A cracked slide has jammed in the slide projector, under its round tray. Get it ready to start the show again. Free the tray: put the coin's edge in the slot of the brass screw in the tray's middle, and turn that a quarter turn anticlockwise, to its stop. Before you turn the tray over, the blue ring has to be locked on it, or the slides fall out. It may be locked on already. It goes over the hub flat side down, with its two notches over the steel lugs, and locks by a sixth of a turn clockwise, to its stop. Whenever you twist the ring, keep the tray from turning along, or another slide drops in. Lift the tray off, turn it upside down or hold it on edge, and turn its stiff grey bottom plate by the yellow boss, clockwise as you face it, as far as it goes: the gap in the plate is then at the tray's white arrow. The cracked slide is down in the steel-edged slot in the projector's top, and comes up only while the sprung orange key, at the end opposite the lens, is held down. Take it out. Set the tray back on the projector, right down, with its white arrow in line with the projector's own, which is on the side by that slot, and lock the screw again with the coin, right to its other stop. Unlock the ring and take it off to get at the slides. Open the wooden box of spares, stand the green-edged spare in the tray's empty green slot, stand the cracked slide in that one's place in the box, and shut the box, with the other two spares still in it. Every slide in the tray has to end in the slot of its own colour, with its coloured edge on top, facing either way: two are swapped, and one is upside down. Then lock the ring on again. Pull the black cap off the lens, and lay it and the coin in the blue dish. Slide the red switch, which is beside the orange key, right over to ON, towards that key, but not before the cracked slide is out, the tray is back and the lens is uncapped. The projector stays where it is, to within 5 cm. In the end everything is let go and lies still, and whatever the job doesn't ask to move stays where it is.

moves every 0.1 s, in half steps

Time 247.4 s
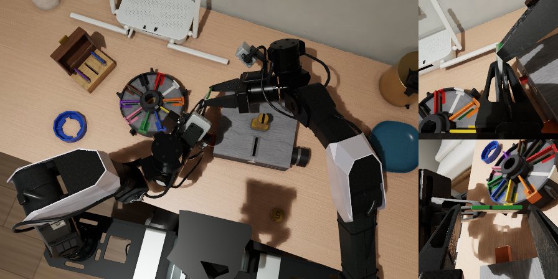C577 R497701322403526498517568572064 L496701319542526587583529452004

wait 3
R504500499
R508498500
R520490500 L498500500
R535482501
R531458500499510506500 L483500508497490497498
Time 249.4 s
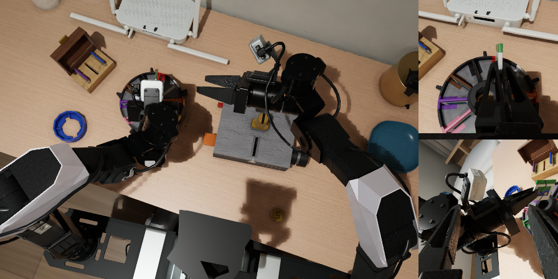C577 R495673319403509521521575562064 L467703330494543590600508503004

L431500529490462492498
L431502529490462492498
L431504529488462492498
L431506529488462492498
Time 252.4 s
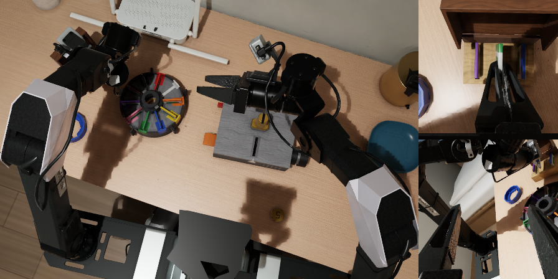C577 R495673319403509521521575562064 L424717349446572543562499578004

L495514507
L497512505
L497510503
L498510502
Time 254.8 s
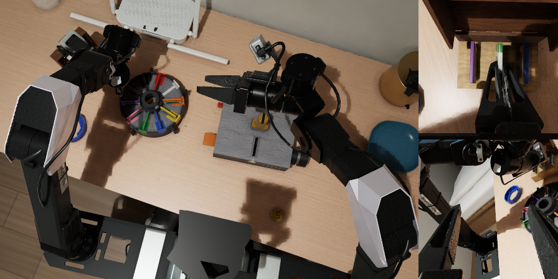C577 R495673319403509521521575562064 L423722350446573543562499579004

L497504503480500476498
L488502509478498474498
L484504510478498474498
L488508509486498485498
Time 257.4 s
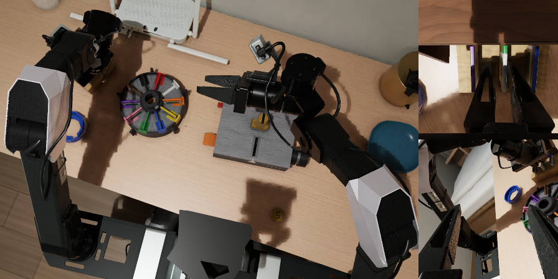C577 R495673319403509521521575562064 L421726350463589527562502579015

L486408483507502503500
L476388474509502502500
L461384488509500504500
L450390505511500506500
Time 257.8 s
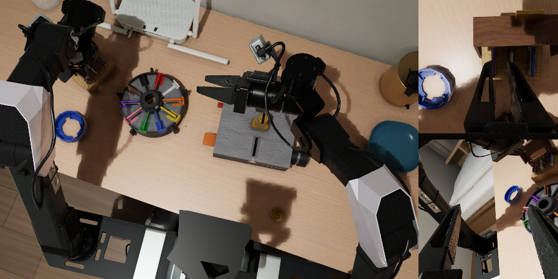C577 R495673319403509521521575562064 L417709346462587530563502577015

L448434536511500506500
L452474553508498507500
L458502554503498505500
L469528554
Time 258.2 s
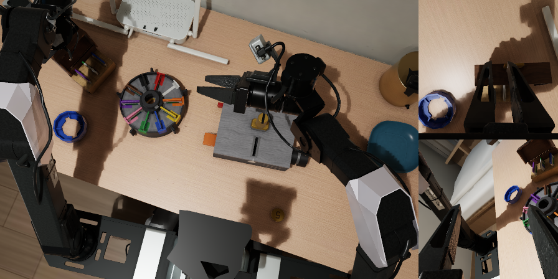C577 R495673319403509521521575562064 L408699356458583536564499577015

L473544557500498502500
L481546553
L491550533498500502500
L500552518
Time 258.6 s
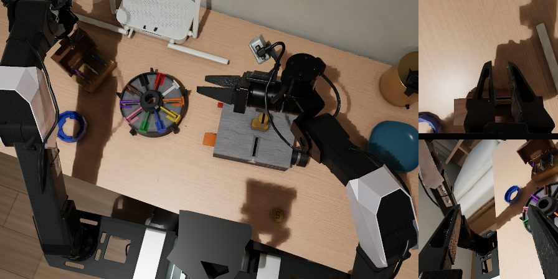C577 R495673319403509521521575562064 L405707365457582537564499577015

L512536497
L517512486
L525494482
L527482482
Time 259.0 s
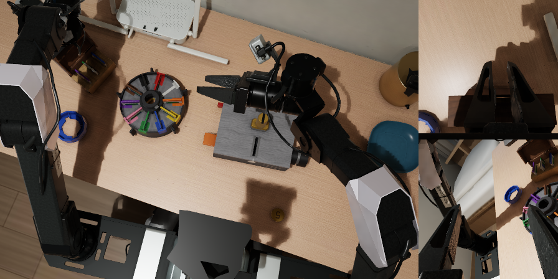C577 R495673319403509521521575562064 L407710362456582536563500577015

L527480482
L526484480
L528490478
L528492478
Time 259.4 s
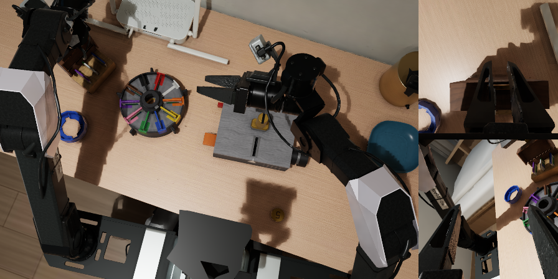C577 R495673319403509521521575562064 L412708359456582536563500577015

L530494477
L530496477
L531502475
L533504472
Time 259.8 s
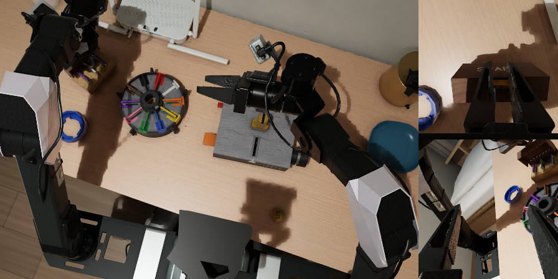C577 R495673319403509521521575562064 L416708355456582536563500578015

L537510472
L539514471
L539522471
L535526472
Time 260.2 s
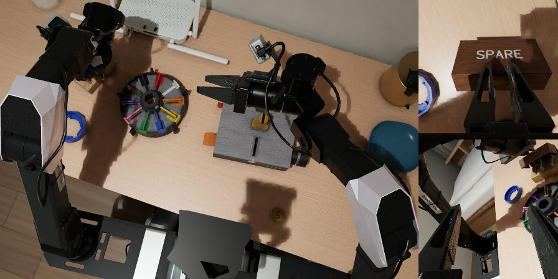C577 R495673319403509521521575562064 L423712350456582536563500578015

L530532477
L524534480
L516524488
L512520491
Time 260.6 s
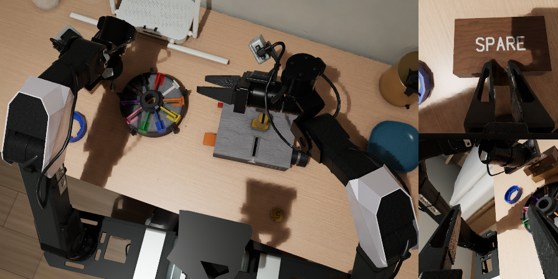C577 R495673319403509521521575562064 L426718347456582536564500577015

L509520494
L509522494
L505514495
L503512497
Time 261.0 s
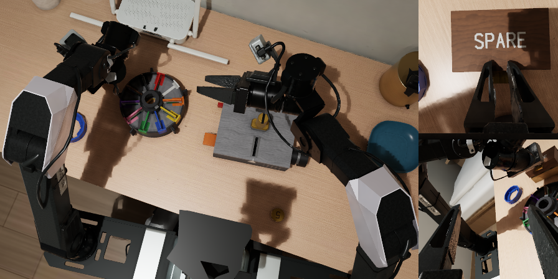C577 R495673319403509521521575562064 L427721346456582536564500577015

L503514497
L504516499
L504514499
L502514498
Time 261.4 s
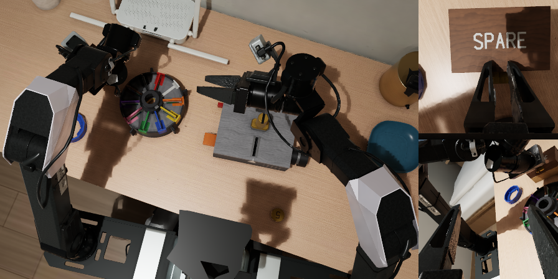C577 R495673319403509521521575562064 L427722346456582537564499577015

L502516498
L503516495
L503516495
L503516495
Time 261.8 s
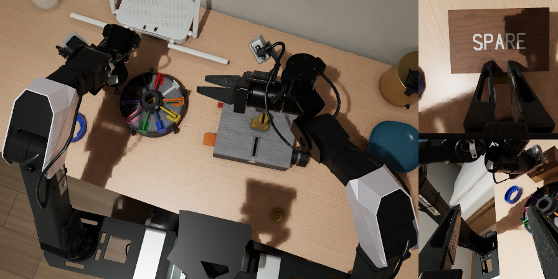C577 R495673319403509521521575562064 L427722346456581538564498577016

L503516495
L503516495
L503514495
L503514495
L503514495
L503514495
L503514495
L503514495
L503514495
L503514495
L501506496496500499540
L501498494496502499540
L488486474491508498540
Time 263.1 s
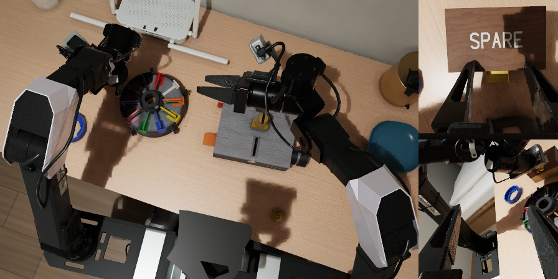C577 R495673319403509521521575562064 L428722346457582538565499576056

L479472458489512494540
L465472442490516492532
L458472439494520491516
L462472447496516491500
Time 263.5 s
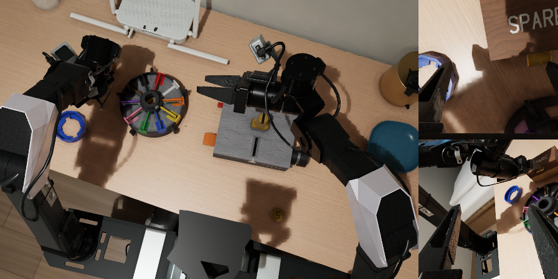C577 R495673319403509521521575562064 L423721335466588534575504566094

L462478447498514490500
L461490443496518491500
L459494441494516493500
L462500449496514493500
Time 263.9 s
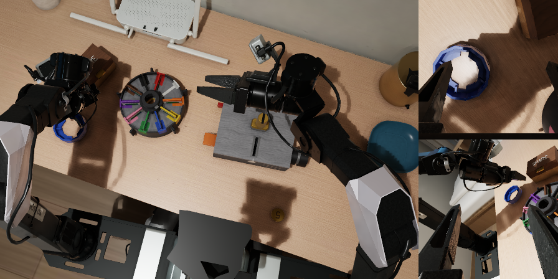C577 R495673319403509521521575562064 L416722324477592532584502554094

L466506456499512494500
L469508460499510494500
L477504468499508496500
L484498483
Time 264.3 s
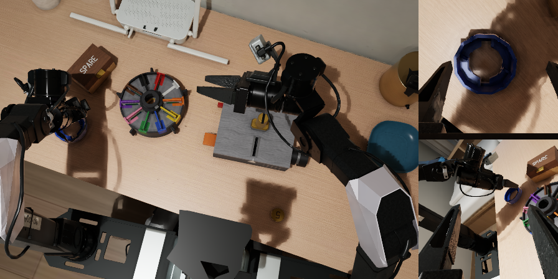C577 R495673319403509521521575562064 L412725318483594531588501547094

L490504490502502498500
L492508491
L492510490500502500500
L494508493
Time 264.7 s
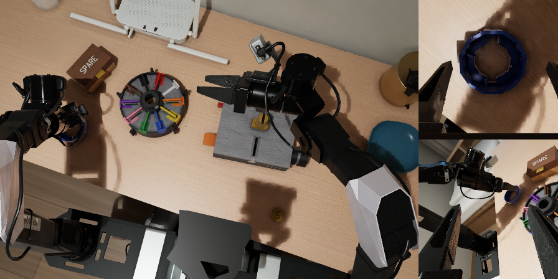C577 R495673319403509521521575562064 L410727315484594530589500546094

L495506495500502500500
L494508493
L493508495500502498500
L495504497
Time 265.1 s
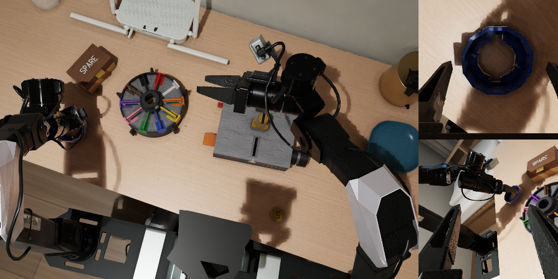C577 R495673319403509521521575562064 L410729314486594530590500544094

L496498501
hold
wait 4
L500504500
L500510500
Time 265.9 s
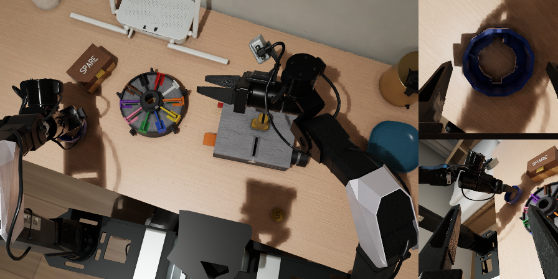C577 R495673319403509521521575562064 L409729314486594531590499544094

L500520498
L502524498
L501524496
L501516496
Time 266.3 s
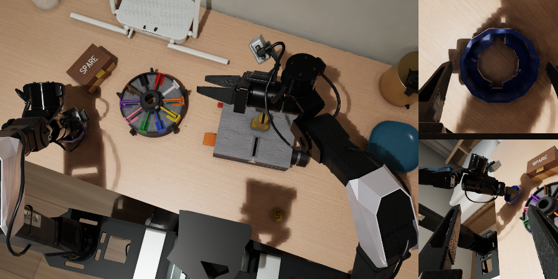C577 R495673319403509521521575562064 L409733314486594531590499544094

L500514498
L500514500
L500518498
L502518498
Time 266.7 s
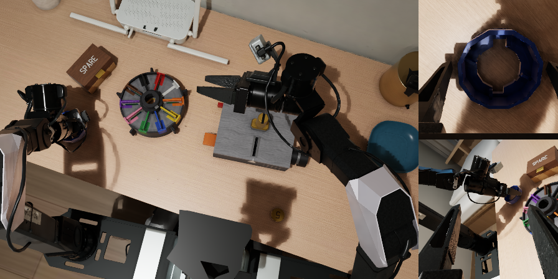C577 R495673319403509521521575562064 L409735314486594531590499544094

L501514496
L500508498
hold
hold
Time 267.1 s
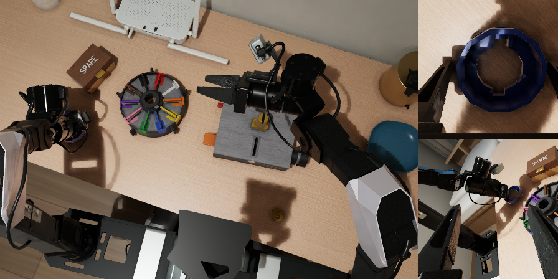C577 R495673319403509521521575562064 L409737314486594531590499544094

hold
L500502500500500502460
L502502500500500500460
L502500498500500500460
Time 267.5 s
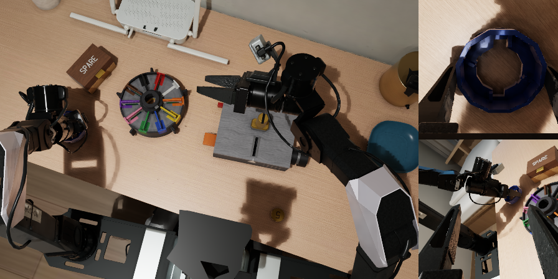C577 R495673319403509521521575562064 L409737314486594531590499544079

L500500498500500500460
L500500500500500500460
L502500498500500500460
hold
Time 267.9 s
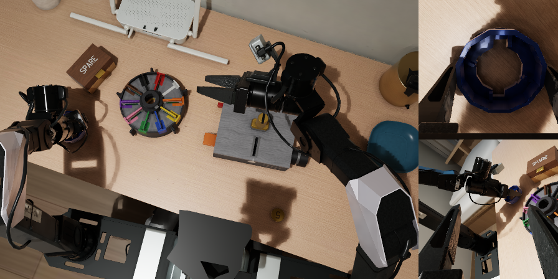C577 R495673319403509521521575562064 L409737314486594531590499544079

hold
hold
hold
R497510497501502496464 L500492500
R495518495504504491464 L500484500
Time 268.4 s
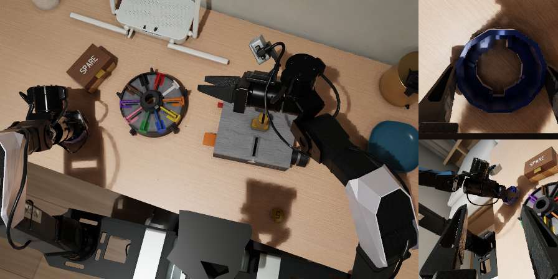C577 R495674319403511523523575562042 L409737313486594530590500544079

R489536486508506480477 L509464502
R481548480513508473495 L519446510500498500490
R480548474511508473500 L536438523502496498490
R480546474511506475500 L551442526501496496490
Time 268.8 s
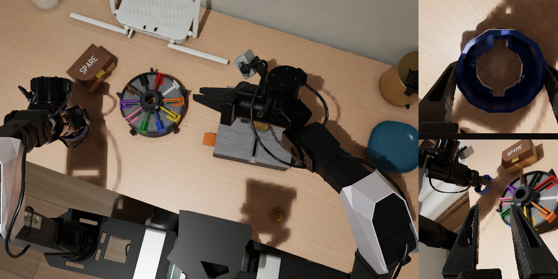C577 R492683317408524530538565566029 L413730314486595527588500547079

R485538479508504480500 L547456520500498498490
R486536481508504480500 L554462521498498498490
R488536482510506479500 L562464521495496497490
R485536479510506479500 L567466526495498495490
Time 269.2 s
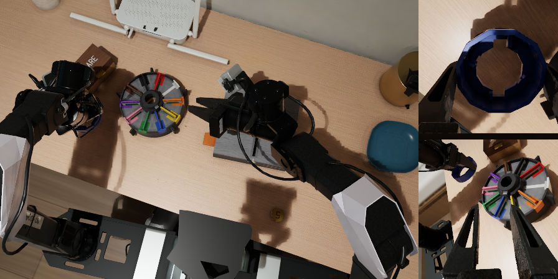C577 R489692315414536537551553567029 L423721317487596524586499551079

R483538479510506479500 L569470524495496495490
R483538479509506477500 L569472524493496497490
R483538479509504477500 L571474524493498497490
R483540479510504479500 L571478526493496495490
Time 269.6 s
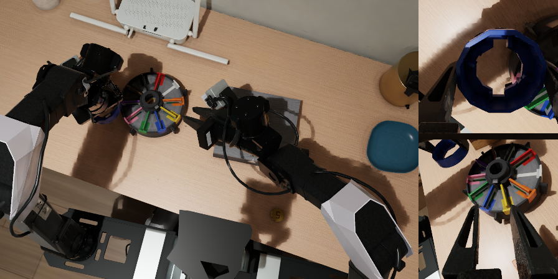C577 R486701311424547545564538567029 L437714321489598519583499555079

R484546481509506477500 L573482525493494495490
R482550481509506477500 L573484525493494495490
R481550480511506477500 L577492524493496495490
R481550480511506475500 L575496525493496495490
